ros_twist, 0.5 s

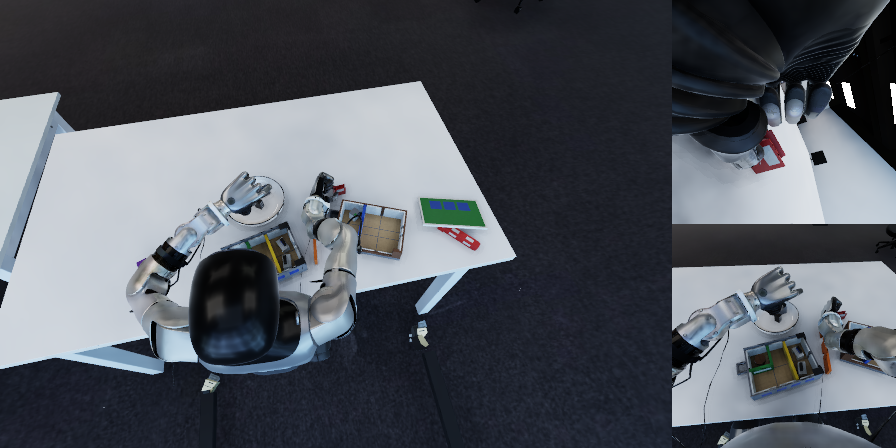R 443 -200 19, 23 -83 -51, -97 -24 -4, 14, tips -10 -84 131, -11 -110 129, 0 -81 80, 14 -82 76, 29 -85 72. L 363 3 164, 61 -36 -70, 26 -75 61, 34, tips -8 69 135, -10 116 133, 0 80 80, 14 84 74, 31 84 74. Camera -142 -125 831, 50 -6 -87, -14 -99 0

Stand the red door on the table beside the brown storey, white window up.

right_twist: {linear: {x: 0.006, y: 0.000, z: 0.009}, angular: {x: -0.01, y: -0.03, z: 0.01}}
right_gripper: {position: 0.037}
right_thumb: {thumb_x: -0.006, thumb_y: 0.018, thumb_z: 0.007}
right_index: {index_x: -0.004, index_y: -0.020, index_z: 0.006}
right_middle: {middle_x: 0.000, middle_y: 0.000, middle_z: 0.000}
right_ring: {ring_x: 0.000, ring_y: 0.000, ring_z: 0.000}
right_little: {little_x: 0.000, little_y: 0.000, little_z: 0.000}
left_twist: {linear: {x: 0.000, y: 0.000, z: 0.000}, angular: {x: 0.00, y: 0.00, z: 0.00}}
left_gripper: {position: 0.039}
left_thumb: {thumb_x: 0.000, thumb_y: 0.000, thumb_z: 0.000}
left_index: {index_x: 0.000, index_y: 0.000, index_z: 0.000}
left_middle: {middle_x: 0.000, middle_y: 0.000, middle_z: 0.000}
left_ring: {ring_x: 0.000, ring_y: 0.000, ring_z: 0.000}
left_little: {little_x: 0.000, little_y: 0.000, little_z: 0.000}
